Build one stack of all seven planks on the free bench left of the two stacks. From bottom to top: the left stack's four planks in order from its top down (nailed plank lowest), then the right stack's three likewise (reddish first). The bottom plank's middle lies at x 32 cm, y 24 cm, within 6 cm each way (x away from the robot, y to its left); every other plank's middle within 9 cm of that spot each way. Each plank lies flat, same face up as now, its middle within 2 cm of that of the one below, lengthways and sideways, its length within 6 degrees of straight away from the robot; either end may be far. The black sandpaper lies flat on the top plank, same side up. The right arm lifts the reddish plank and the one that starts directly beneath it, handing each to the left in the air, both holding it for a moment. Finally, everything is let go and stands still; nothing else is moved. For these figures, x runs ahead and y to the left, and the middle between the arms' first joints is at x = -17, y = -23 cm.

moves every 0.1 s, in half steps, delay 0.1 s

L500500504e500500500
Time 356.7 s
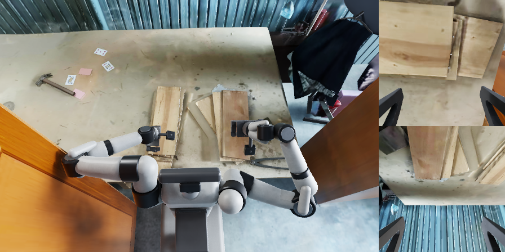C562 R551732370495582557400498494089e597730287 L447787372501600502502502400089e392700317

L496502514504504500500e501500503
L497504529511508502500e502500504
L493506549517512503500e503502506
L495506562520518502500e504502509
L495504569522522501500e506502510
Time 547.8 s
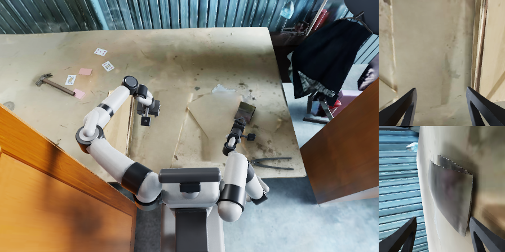C562 R571816422541532585487595471061e568774304 L440758399489599501401489505057e409683333

R498502496e492506493
hold
R498504496
R498506496
hold
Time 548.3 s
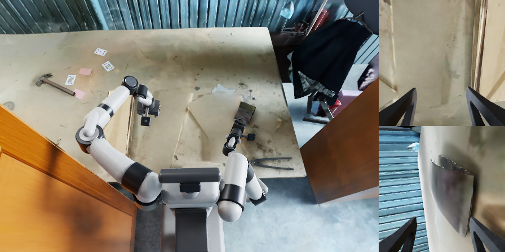C562 R571815422542530586487595472061e567774304 L440758399489599501401489505057e409683333

hold
hold
hold
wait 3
R503500502
R506502506
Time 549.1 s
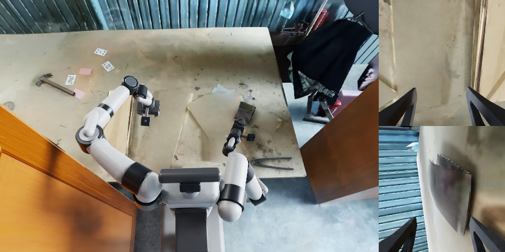C562 R570816422541531586487595472061e567774304 L440758399489599501401489505057e409683333

R509504508
R509504508
R509496512e486508504
R509494517e484508507
R507496516
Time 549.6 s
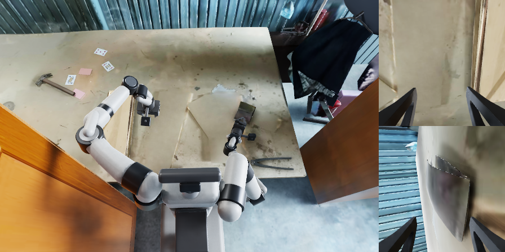C562 R573816424542530586487595472061e566775304 L440758399489599501401489505057e409683333

R505502512
R505496515
R506494517
R505498515
R506498513
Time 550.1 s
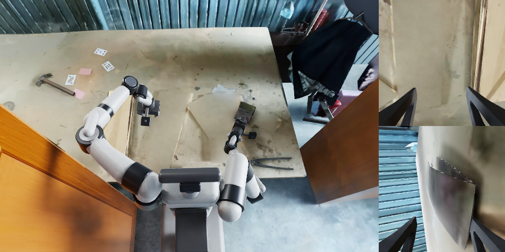C562 R573818425541531585488595471061e564776306 L440758399489599501401489505057e409683333

R506498513e486506508
R508500514e486506508
R505500507501502503492
R501500503499500502492
R500498504500500500480
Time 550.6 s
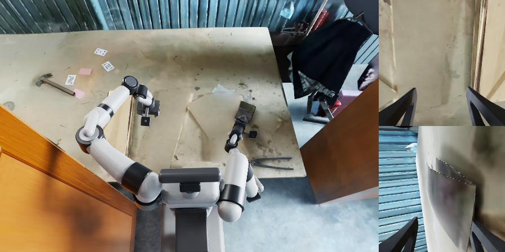C562 R574818427541532585487595471053e563776307 L440758399489599501401489505057e409683333

R500496504500500500485
R502496504502500501479
R502494504502500501486
R500494504500500500479
R501496503500500500487
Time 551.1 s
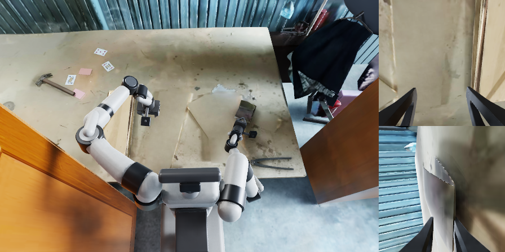C562 R574818427541532585487595471015e563776307 L440758399489599501401489505057e409683333

R502496501500500500485
R501502498500500500492
R501496498
R501488498
R498488499
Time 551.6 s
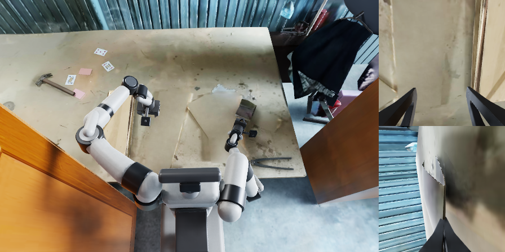C562 R574817428541532586486595471000e563776308 L440758399489599501401489505057e409683333

R501494498
hold
hold
hold
hold
hold
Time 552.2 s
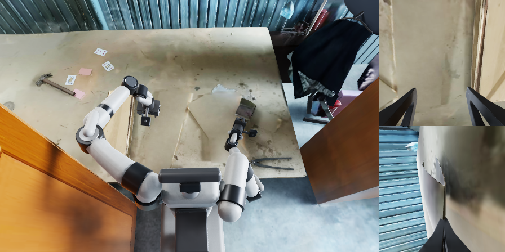C562 R574816428541532586486595472000e564776307 L440758399489599501401489505057e409683333

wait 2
R484502496500494500500
R471502490500488500500
R452504484500478500500
R440506480500472500500
R440506477500472500500
R441506478500472500500
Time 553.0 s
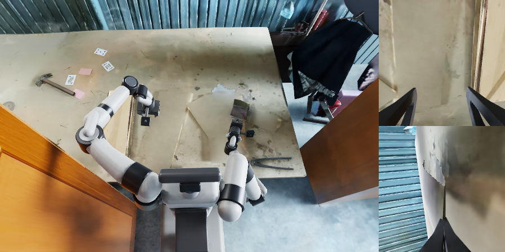C562 R563815425526532591490595470000e567775303 L440758399489599501401489505057e409683333

R440504480499472497500
R440502480501472498500
R439500479503472499500
R441502478503472499500
R437502478501470498500
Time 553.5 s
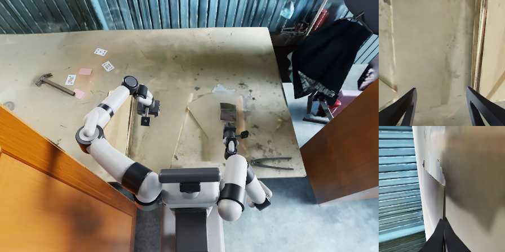C562 R548816419503532595498595468000e571772298 L440758399489599501401489505057e409683333

R439500479501472498500
R439498479503472499500
R437500478502472501500
R438500476502472501500
R438498476503472499500
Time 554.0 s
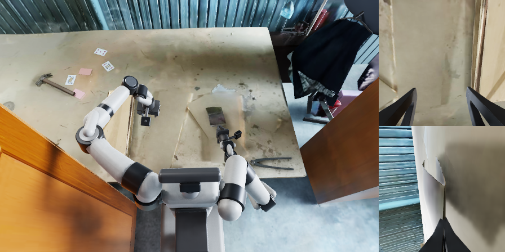C562 R533816414480532593505595468000e575769297 L440758399489599501401489505057e409683333

R437496478503472499500
R437496478503472499500
R436492479504470500500e515484518
R438490480504470500500e515482522
R441492482503472499500
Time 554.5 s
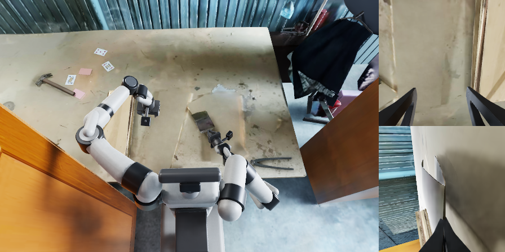C562 R516816407458532585512595471000e578767299 L440758399489599501401489505057e409683333

R442496481503472499500
R440500477503472499500
R441500478503472499500
R439496481503472499500
R439496481504474500500
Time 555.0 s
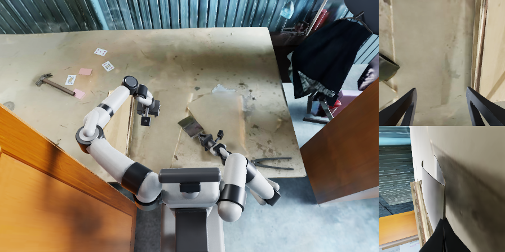C562 R503817400440533573520595474000e579765303 L440758399489599501401489505057e409683333

R437494482503474502500e494494534
R437496482501472503500e492494537
R441492487503472502500
R440490491504474500500
R436494484502472501500
